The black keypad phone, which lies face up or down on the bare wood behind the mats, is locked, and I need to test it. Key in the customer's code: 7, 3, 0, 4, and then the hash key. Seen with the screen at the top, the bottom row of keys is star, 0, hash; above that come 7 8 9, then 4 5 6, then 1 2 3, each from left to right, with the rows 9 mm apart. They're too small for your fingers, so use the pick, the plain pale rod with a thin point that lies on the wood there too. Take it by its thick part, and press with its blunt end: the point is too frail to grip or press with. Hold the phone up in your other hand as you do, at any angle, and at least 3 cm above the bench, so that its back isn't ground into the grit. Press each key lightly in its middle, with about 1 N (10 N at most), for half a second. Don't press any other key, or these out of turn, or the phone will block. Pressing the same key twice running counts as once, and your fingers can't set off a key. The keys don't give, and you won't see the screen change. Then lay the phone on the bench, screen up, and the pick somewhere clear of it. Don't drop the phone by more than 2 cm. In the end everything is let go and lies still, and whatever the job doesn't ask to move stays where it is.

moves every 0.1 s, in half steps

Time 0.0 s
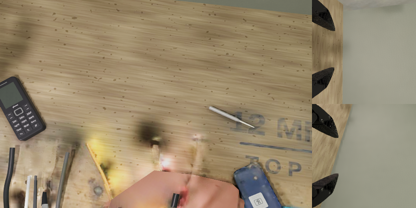C566 R580654339471528591595499531093e574681222 L435688362508528596600500491093e432683216

R484524499493488493494 L517506483494492500500
R469546498485476486494 L530512465489484500500
R463560498480472484489 L551514458486484498495e529504481
R463560498480472484491 L548512458486482498495e522502485
R463560498481470485488 L546512458487484499493
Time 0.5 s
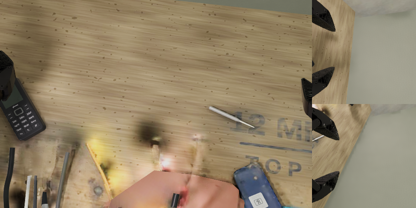C566 R572665339456543579586494551081e587677222 L442692353493538592600501507089e438684214

R465560497481470485491e567468508 L548512458489484497495
R465560497480472484488e563466515 L548514458487482499495
R466558498481472482492 L548514458487482499500e514500500
R463556498483470483488 L547514459487484499500
R466558498481472485491 L544514459486484500500
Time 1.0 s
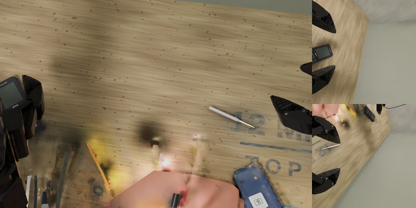C566 R563680338446562557569494572066e600669227 L451696342477549584597502525083e446684213

R466558498480472484488 L548514461487484499500
R463556498481470482492 L547516462487484499500
R466552498484472485488 L543518463487484499500
R472548498485476486491 L539516471490486499500
R479536499488484489494 L532512478493490499500
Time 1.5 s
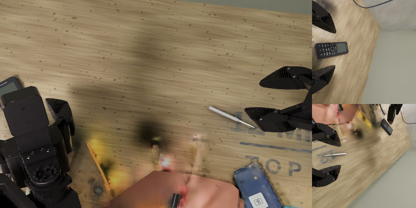C566 R554693337444576534550498587050e606661238 L461701332465558574592505539083e447684215

R487530502493490493495 L518506490e485500513
R493526502496492496500 L507500498e475500515
R497526500497494497500
R497520500
R499518499497498497500
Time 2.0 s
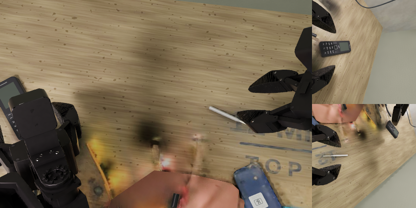C566 R553699337445578528545499589047e606660240 L462701331465559573592505540083e444684217

R497516497 Le476498513
R497514500497496497500 Le472498515
R497514500 L497498503
R497512500
R499508501
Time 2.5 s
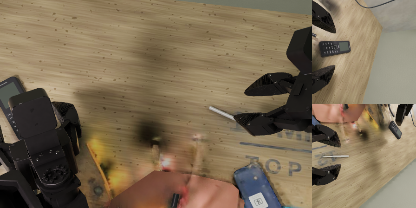C566 R552702337445580526543500590047e605660241 L462701331465559573592505540083e441684219

R500506500
hold
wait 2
R497524503499498499494 L486516520500492500494
R494544506499496499494 L470532540500482500494
R493534502499498501488 L478524532500486500492
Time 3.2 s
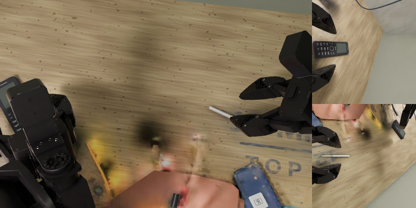C566 R551707338445580525541500591041e604661242 L459705336460559570588505546078e442683221

R497528500499498501488 L485524524500488500490
R499534501500498500488 L481532529500486500493e492494531
R497536500499500499490 L486538520499492499500e482494527
R497530497499500499493 L490534513
R499520499500500500495 L499532504
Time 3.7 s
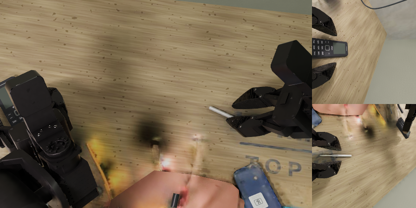C566 R551714338445580524541500591026e603663241 L455712340455559567585505552070e441683226

R500516497 L500528500
R500512500 L501522499
R500508500 L500518497e480498509
R500508500 L500512497e476496513
R499508499 L499506501
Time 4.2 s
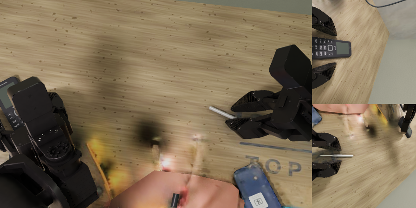C566 R551716338445580525541500591024e602663240 L455717340455559567585505552070e438682226

R499506499500500500494 L501504501499500501494
R500506497499500501494 L500502500500498500494
R501506499497500500488 L501500499500500500488
R501506499499500499489 L501502499500500500488
R501506499499500499491 L501502499500500500488
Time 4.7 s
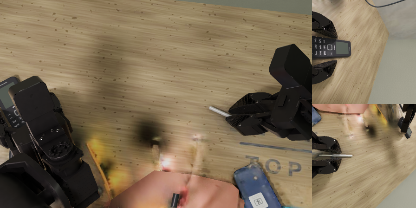C566 R550716338445580524540500592011e602664241 L455717341455559567585505553057e438682227

R503506497499500499493 L501504499500500500488
R503506497499500499495 L501504499500500500488
R503506497499502499495 L503504497497500500488
R503506497500502500495 L503504497497500500494
R503506497 L501504499499500499494
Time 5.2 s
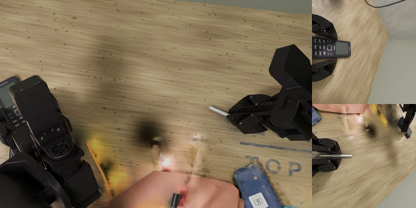C566 R550716338445580525540500591006e602664241 L455717341454559567585506553052e438682227

R503506497499500499504 L501506499500500500494
R503492497 L503490500500504500504
R503478497 L503476500499506499500
R500448500 L503448508500514500500
R500426503 L505426518503522500500
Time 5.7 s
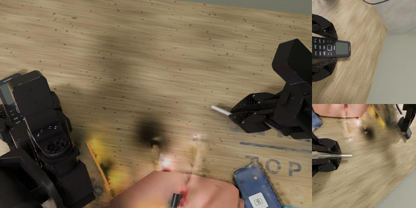C566 R551710337445580523541501591006e603662241 L457711341460560570589506545052e436682228

R500446506 L498446517503514500500e468492516
R499480504 L493476507e483496509
L497496500
hold
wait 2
R496492502507490496500 L530498512501512499500
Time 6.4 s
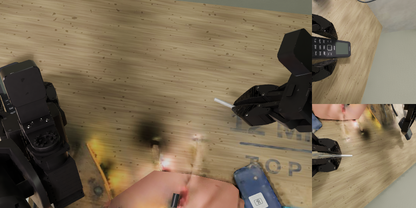C566 R550706338445580524539499592006e604661243 L458706343464559572591506541052e432681231

R493486504512480490500 L559500522501526499500
R494486506514482488500 L557500521500524500500
R493486504514482488500 L554498518501524501500
R493486504517480488500 L566498524500528500500
R494486506514482488500 L556500520500524500500
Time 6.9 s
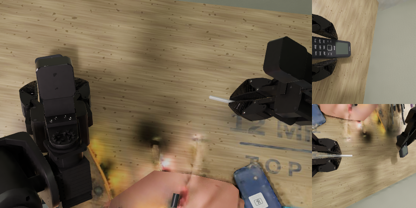C566 R548702339449582525522484596006e607658243 L473706348482559579598505518052e431679236

R496488504514482488500 L556498523500524500500
R490484505517478488500 L564502522500528500500e484480540
R493488504512482490500 L556498520501524501500e483480539
R494488506512482490500 L551498521501524501500
R494486506515480487500 L566500524500528500500
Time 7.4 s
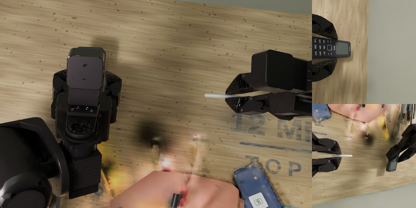C566 R546699340453584527503471596006e609655244 L489707353501559581600504495052e429675244

R496488504514482488500 L554498521501524501500
R493486504515482490500 L557496521501524501500
R493486507517480488500 L564498522500528500500
R494486506514482488500 L556496523500522500500
R493484507515480487500 L556498523500526500500
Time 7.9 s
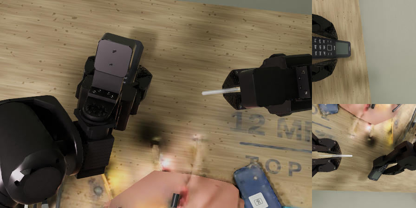C566 R544696341456585530483459590006e611652245 L504707358520559578596504472052e430670253

R490482507519474485500 L568502521500534500500e494462550
R493488504512484490500 L539498517501520501500e491470536
R497488506512484490500 L520502514503522503500
R492482506518474487500 L529510508500534500500
R493480510521472484500 L520510514501536501500
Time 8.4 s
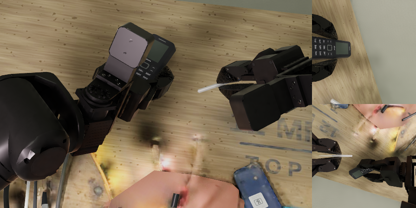C566 R542692342459585534459450576006e612649247 L515708361542559569584503447052e427662261

R493482510521474484500 L517508514501536501500
R492480509521474484500 L516510512501536501500
R492480509522472482500 L516510512501536501500
R492480512522472482500 L516512509501536501500
R493480510521474484500 L516512509501536501500
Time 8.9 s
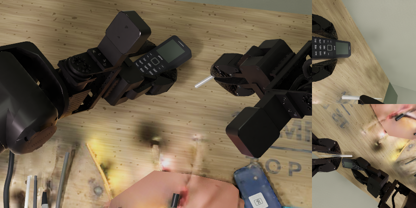C566 R539687344462583541434445552006e613645250 L521711362563558551561503421052e425654268

R493480510521474484500 L517512511500536503500
R492480509521472484500 L520510511500536503500
R490480510521472484500 L520510511500530500500
R492480512521474484500 L513514510500524500500
R492480512521474484500 L509518505501514501500
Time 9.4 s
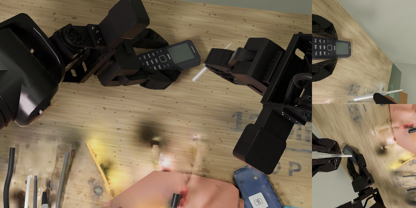C566 R535682346463580547417449522006e613642253 L525714364575558532537504407052e433648274

R493478510522472482500 L504516504501506501500
R493478510522472482500 L504514498
R490478510521472484500 L503512500
R490480510521472484500 L504508498499500499516
R489478512521474484500 L504504496499500499516
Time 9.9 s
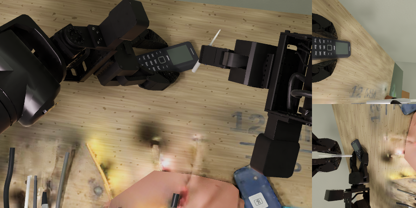C566 R533677348462576552408462489006e613638257 L525716365575559531536504407059e435648275

R488478510521474484500 L504500496500500500513
R486478509521472484500 L503498497500500500505
R487478507521472484500 L499494499
R486476509521472484500 L496488499
R486478506518476487500 L483482495
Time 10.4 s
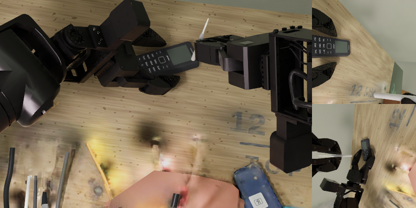C566 R530672350460572556410480461006e612635260 L525715364575559531535504407067e434648274

R489482503514480491500 L471482492
R492488503510484493500 L467488491
R494490503508490494500 L476492491
R494492503506494497500 L486496492
R494494500506490494500 L489500495501502499500
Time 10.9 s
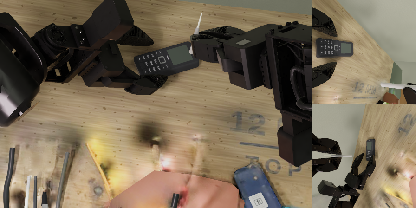C566 R529669351458570557414489450006e612633261 L519712362575558531535505407067e426648273

R496492502508490494500 L490506493
R493490502508490494500 L487510493
R494494500508490494500 L488510492
R494492503508490494500 L488508492
R497494500504490496500 L490508493
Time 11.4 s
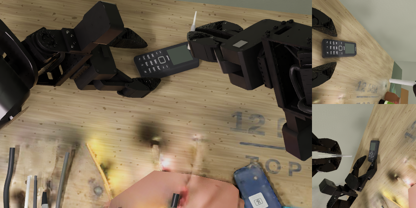C566 R527668351456568558419497442006e612632262 L516713361575558531535505406067e423648272

R499496501 L494506494
L498504496
L501502496
L501502496
L500504497
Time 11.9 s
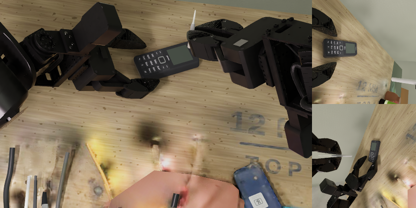C566 R527667351455568558420498441006e612632262 L516713361575558531535505406067e423649271

L499504499
L500504497
L500504497
L500504497
L500504497
L500504497
L500504497
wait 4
L500508503
L499514504500500503500
L501516501
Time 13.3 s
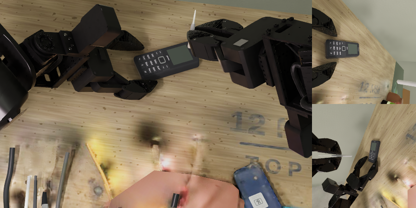C566 R527667351455568558420498441006e612632262 L515716361575559531535505406067e424649271

L503510500
L501506501
L503508500
L504504498500500500494
L503502497500500500494
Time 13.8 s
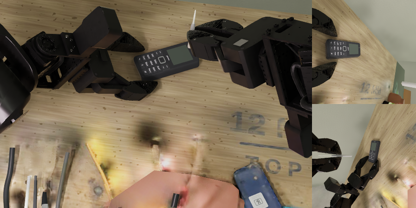C566 R527667351455568558420498441006e612632262 L516717361575559531535505406065e425649272

L501502499500500500488
L500502500500498500488
L497504500500498500488
L497504500500500500488
L496506499499500501488
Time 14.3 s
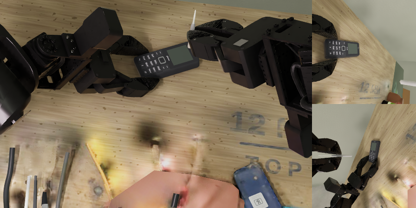C566 R527667351455568558420498441006e612632262 L516717361575558531535505406052e425650271

L496506499499500501494
L497506500499498501494
L497496500499500501494
L499486499499500501504
L506468497500506500500
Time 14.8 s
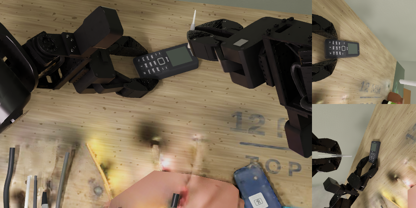C566 R527667351455568558420498441006e612632262 L516716360575559530534505406052e424648272

L514450497503510500500
L521432498503514500500
L525426494500516500500
L527422495501516499500
L531420494501518499500
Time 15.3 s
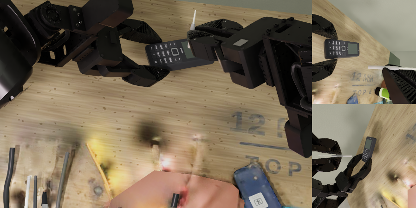C566 R527667351455568558420498441006e612632263 L521701358578559519521504402052e424642275

L520450497501510499500
L510478504
L501496501
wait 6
R486516520
R473532540
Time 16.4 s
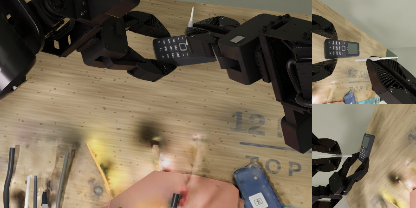C566 R525669354456568558420498441006e610632264 L523696358579559518518505402052e424640277

R477524528
R481522523
R481524529
R481524520
R488520516
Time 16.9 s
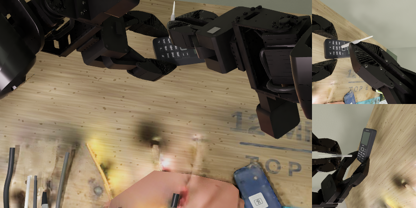C566 R520676360455568558420498441006e604635268 L523696358579559518518505402052e424640277

R490520513
R490520510
R494514506
R497512503
R497514503
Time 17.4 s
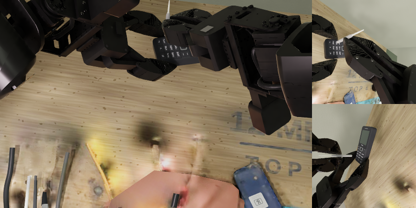C566 R519679363455568558420498441006e602637269 L523696358579559518518505402052e424640277

R497518500
R497514500
R500514500
R500514500
R501510499
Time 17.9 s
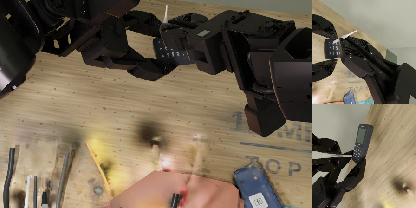C566 R519682363455568558420498440006e602638269 L523696358579559518518505402052e424640277

R501504499
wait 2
R501504501
R501506501
R501512501
R501514501
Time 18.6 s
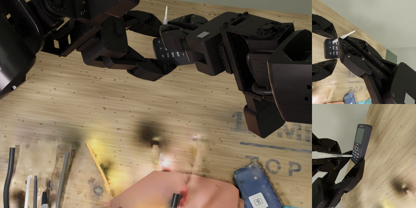C566 R519683363455568558420498441006e602638269 L523696358579559518519505402052e424640277

R501510499
R501506499
R503506497
R503506497
R503506497
R503506497
R503494497
R501482499
R512480490
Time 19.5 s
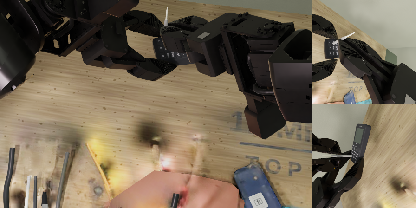C566 R519683362455569557420497441006e602638268 L523696358579559518518505402052e424640277

R519480485
R522488482
R515494484
R511496488
R510496490
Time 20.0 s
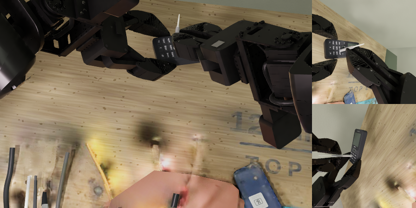C566 R523681358456569557420498441006e607637265 L523696358579559518518505402052e424640277

R508496491
R508494494
R504498498
R500504500
hold
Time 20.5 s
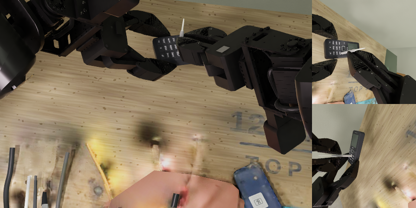C566 R525682357456569558419498441006e608637263 L523696358579559518518505402052e424640277

hold
R499496501
R499496501
R499496501
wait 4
R499502501
R497508503
R499512501
R499514499
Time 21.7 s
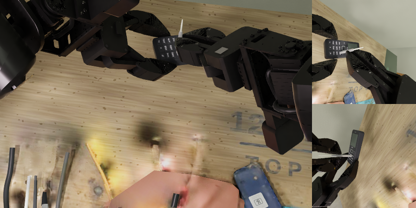C566 R524683357455568558420498441006e608637263 L523696358579559518518505402052e424640277

R500510500
R500506500
R500504500
R501504499
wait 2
R501494499
R501484499
R487482505
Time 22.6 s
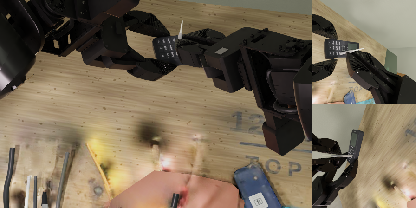C566 R524682357455569558420497441006e608637263 L523696358579559518519505402052e424640277

R476484511
R472490509
R480496509
R483498506
R486500503
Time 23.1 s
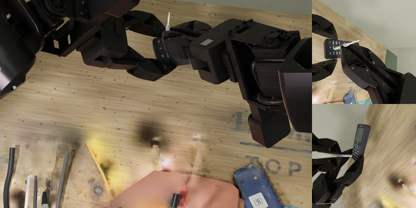C566 R519681359455568558420498441006e604638267 L523696358579559518519505402052e424640277

R487500505
R490500505
R494506503
R499510501
R500508500
